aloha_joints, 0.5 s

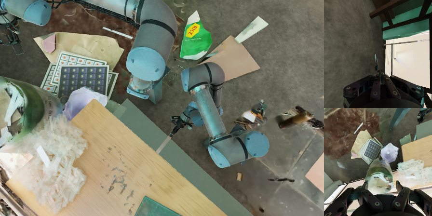R joints 22 -100 95 -102 -75 -45, 370 -709 1185, 35 -17 -92, 35 94 -4, 88. L joints -31 8 110 -166 -44 -51, 190 9 340, 86 3 -51, 50 1 86, 4. Camera 285 -5 1968, -13 -11 -99, -65 76 0
[-0.540, 0.145, 1.929, -2.893, -0.763, -0.889, 0.04, 0.384, -1.742, 1.655, -1.777, -1.311, -0.787, 1.00]

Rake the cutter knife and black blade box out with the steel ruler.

[-0.632, 0.128, 1.908, -2.793, -0.828, -0.981, 0.00, 0.384, -1.742, 1.655, -1.777, -1.311, -0.787, 1.00]
